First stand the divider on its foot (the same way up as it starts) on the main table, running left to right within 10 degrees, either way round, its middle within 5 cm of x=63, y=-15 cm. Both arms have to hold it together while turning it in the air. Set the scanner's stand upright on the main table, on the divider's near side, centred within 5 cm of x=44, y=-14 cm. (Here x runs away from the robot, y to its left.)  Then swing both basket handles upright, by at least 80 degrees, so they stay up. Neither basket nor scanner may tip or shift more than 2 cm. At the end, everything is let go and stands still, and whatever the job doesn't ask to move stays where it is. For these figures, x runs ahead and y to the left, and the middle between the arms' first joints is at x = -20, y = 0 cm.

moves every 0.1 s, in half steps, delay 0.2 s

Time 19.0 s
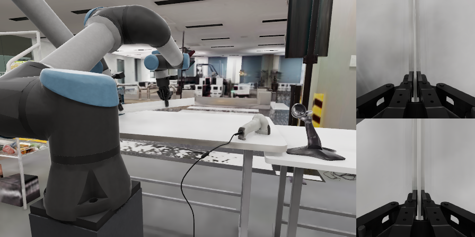C511 R486536560514598511563500422005 L430536516533591527562500422004

R532506492499516503496 L512502523499516498496
R531506490498516501496 L512502523500516500496
R520506494498510501496 L507504514500510500496
R520510492500512500496 L507504514498512501496
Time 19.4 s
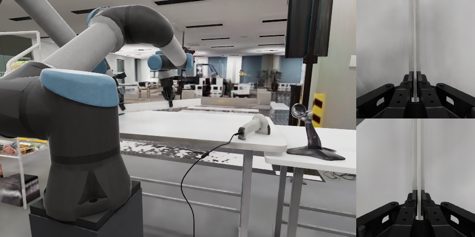C511 R493536559515598510554500416005 L432536520536591523554500416004

R522510491500514500496 L509504518499514498496
R532508488500518500496 L513504525500518500496
R530506489498518501496 L514504527499518498496
R532506488498516501496 L514504527498518501496
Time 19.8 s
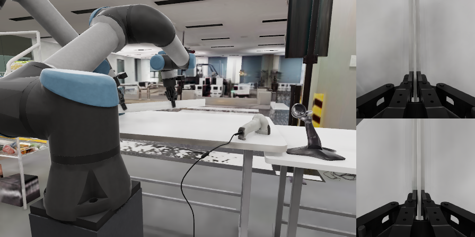C511 R496536557516598509548500412005 L433536523537591521548500412004

R522506491500514500496 L510504519499514498496
R522510491500514500496 L512504519500514500496
R523508488500516500496 L511506521500516500496
R528506485500518500496 L515506528500520500496
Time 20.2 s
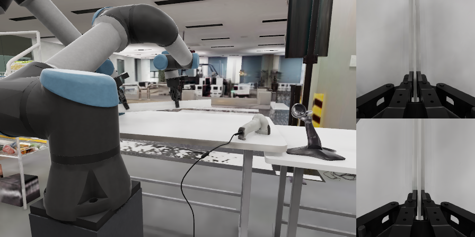C511 R502537555517598507538500408005 L435536528539591516538500408004

R528508485500518500496 L515506528499520498496
R527506486501518502496 L515506528497518499496
R524506485499518503496 L515506528497518499496
R521506484498520501496 L514506527500518500496
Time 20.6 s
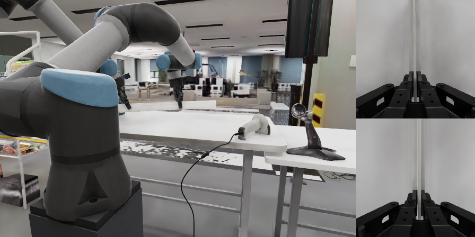C511 R506537553517598505529500404005 L437536533541591512528500404004

R519506485500520500496 L514506527500520500496
R520508487500518500496 L514508527500518500496
R520508487500518500496 L515508528497518499496
R513506491500512500496 L512508519499514498496
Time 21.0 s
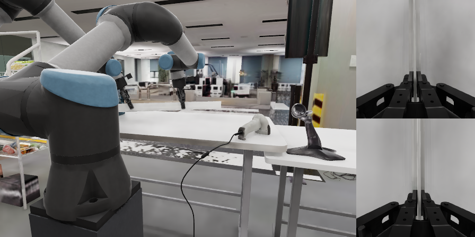C511 R510538551517598503517500401005 L439537539541591508517500402004

R512508489500512500496 L512508519497514499496
R512508489500514500496 L513508520500514500496
R513506486500518500496 L515508528500518500496
R513508486501518502496 L514508527500518500496
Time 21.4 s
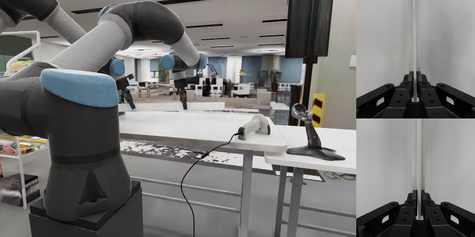C511 R513538549518598501509500400005 L441537543542591504509500400004

R512508485501518502496 L514508527497518499496
R511506490500514500496 L512508519497514499496
R508506489500514500496 L512510519499514498496
R506506490500514500496 L513510520500514500496
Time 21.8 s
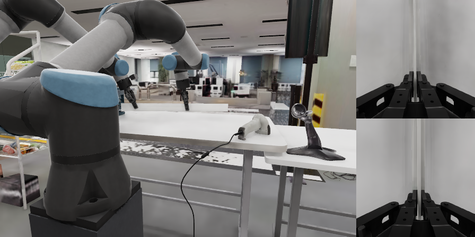C511 R515539546518598500498500400005 L443538548542591499498500400004

R508510489501516502496 L514512527498516501496
R506508490500516500496 L514510527497518499496
R507508487500516500496 L514512527497518499496
R505506488500514500496 L512510523499516498496
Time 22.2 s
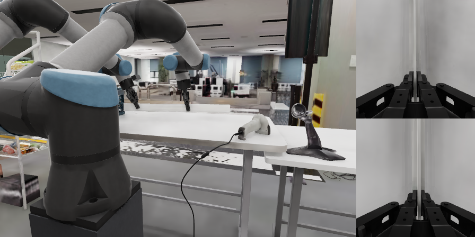C511 R517540544518598498488500401005 L445539554542591495488500401004

R504508491500514500496 L514512522500514500496
R503510492500516500496 L514514522499514498496
R502512490500516500496 L513516525497516499496
R500514491499516503496 L513516525497516499496
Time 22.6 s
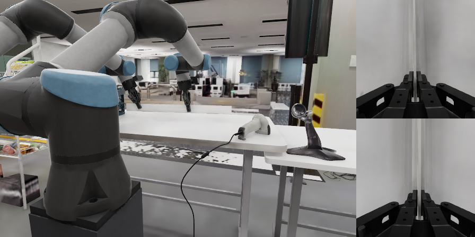C511 R518541543518598496478500402005 L447540559541591491479500402004

R500514491499516503496 L513516525498516501496
R502514490501516502496 L515516524500516500496
R501524493500510500496 L509526513499510498496
R501532497 L506534503
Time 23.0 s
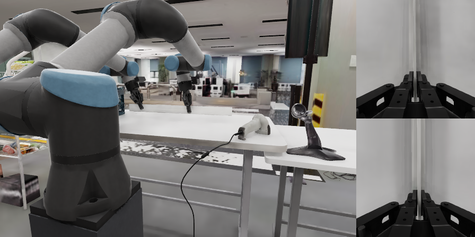C511 R518543541517598495469500405005 L449542564540591487469500405004

R500530500 L503532496
R498526501 L500526496
R498524501 L500522496
R498524501 L500522496
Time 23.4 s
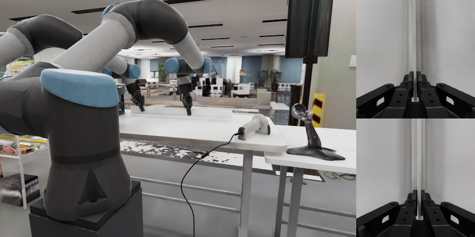C511 R518545541517598495468500405005 L450545564541591487469501405004

R497520499 L500520496
R497516499 L500514496
R497514499 L500512496
R498512501500500500514 L500512496498500501514
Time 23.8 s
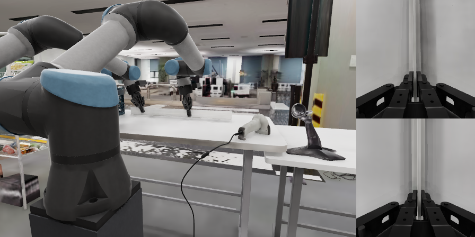C511 R518547541517598495468500405005 L450546564541591487469501405004

R497512499500500500511 L500512496498500501512
R499508498500500500511 L501508497498500501511
R499506498 L501504497
hold
